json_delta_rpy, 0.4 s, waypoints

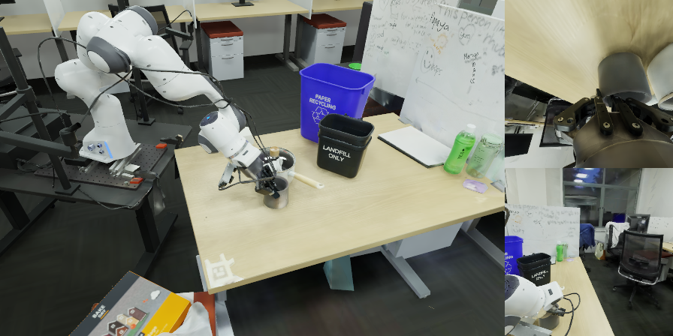R 688 -167 72, 64 0 -77, 1 100 0, 17. Camera 769 -1012 815, -15 78 -60, 98 19 0

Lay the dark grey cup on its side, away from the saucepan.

{"arm": {"position": {"x": -44.3, "y": -23.7, "z": 51.0}, "rotation": {"roll": 8.3, "pitch": 10.3, "yaw": -7.8}, "grip": 0.00}}
